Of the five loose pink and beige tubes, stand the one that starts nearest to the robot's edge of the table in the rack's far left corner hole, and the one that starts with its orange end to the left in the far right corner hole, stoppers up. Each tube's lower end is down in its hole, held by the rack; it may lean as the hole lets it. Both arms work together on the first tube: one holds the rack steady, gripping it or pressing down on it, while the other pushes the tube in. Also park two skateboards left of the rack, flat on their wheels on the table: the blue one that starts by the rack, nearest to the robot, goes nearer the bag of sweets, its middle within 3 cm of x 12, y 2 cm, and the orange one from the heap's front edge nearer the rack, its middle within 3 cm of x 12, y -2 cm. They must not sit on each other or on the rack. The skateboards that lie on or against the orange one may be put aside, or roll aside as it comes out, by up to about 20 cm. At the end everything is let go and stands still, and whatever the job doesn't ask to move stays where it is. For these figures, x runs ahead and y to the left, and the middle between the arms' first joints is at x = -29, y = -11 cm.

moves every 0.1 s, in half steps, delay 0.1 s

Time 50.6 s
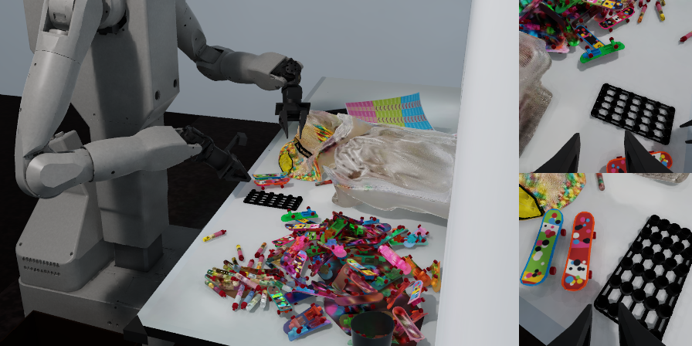C524 R492714711576563518522500403021e363674638 L526682717501565424400499498035e458664841

R458504461501496496491 L492502444504518499500
R446504453500494494495 L482506428504524501500
R459514459 L491494446499516498500
R464512468497496499496 L490494451501514497495
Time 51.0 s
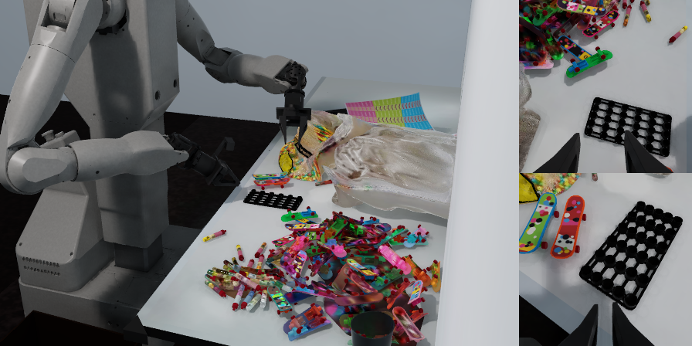C524 R484715704578560520525500403012e356667629 L524683706492567426401499510035e466664834

R468502473 L480508447504518499495
R463500466501496496500 L470516436506524498500
R466510467 L463510432501524497500
R475508477499498498500 L461512439501520497500
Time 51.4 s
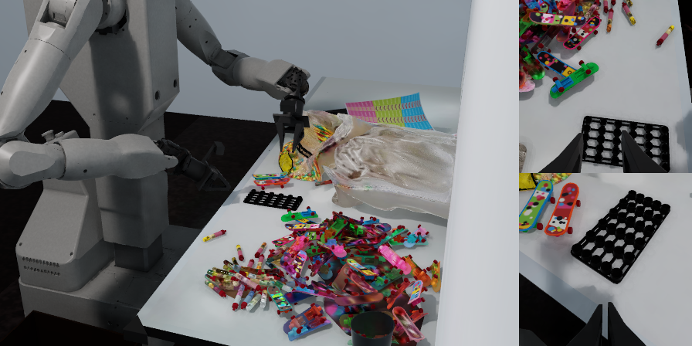C524 R478715698578558522527500404005e351661623 L519685696483569430403500523030e472664826

R484502484 L458518442502520499500
R491502492 L473514465502512499500
R493504498 L469514464502512499500
L463516460503516497500
